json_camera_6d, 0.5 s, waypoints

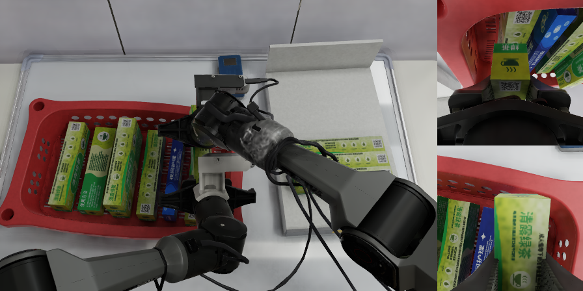R -34 -24 817, -16 7 99, 99 -2 16, 26. L -29 66 802, -16 -31 94, -99 2 -16, 34. Camera 868, 0 -43 -90
{"right": {"position": [-0.034, -0.024, 0.817], "rotation": [-0.028, -0.998, 0.062, 0.987, -0.018, 0.161], "gripper": 0.026}, "left": {"position": [-0.029, 0.066, 0.802], "rotation": [-0.032, 0.951, 0.307, -0.987, 0.018, -0.159], "gripper": 0.034}}

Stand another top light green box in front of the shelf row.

{"right": {"position": [-0.033, -0.026, 0.820], "rotation": [-0.026, -0.998, 0.055, 0.986, -0.016, 0.167], "gripper": 0.009}, "left": {"position": [-0.027, 0.070, 0.790], "rotation": [-0.032, 0.952, 0.305, -0.987, 0.018, -0.160], "gripper": 0.055}}
